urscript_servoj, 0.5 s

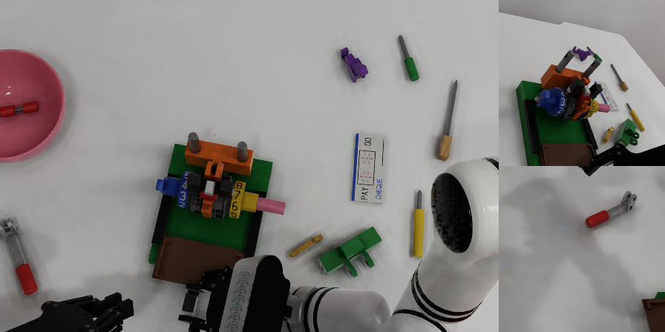R joints 83 112 -39 86 -45 -46 -25, 249 62 40, 22 67 -71, 95 -30 1, 34. L joints -56 -67 49 -104 95 67 -22, 233 134 172, 36 -77 -53, -48 -64 60, 15. Camera 102 9 1035, 30 -3 -95, -9 -100 0
servoj([1.4491, 1.9542, -0.6807, 1.4938, -0.7896, -0.8091, -0.4445]) # right
rq_move(117) # right
servoj([-0.9799, -1.1780, 0.8499, -1.8167, 1.6656, 1.1705, -0.3820]) # left
rq_move(192) # left

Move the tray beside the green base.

servoj([1.4430, 1.9475, -0.6615, 1.5006, -0.7932, -0.7941, -0.4611]) # right
rq_move(162) # right
rq_move(196) # left
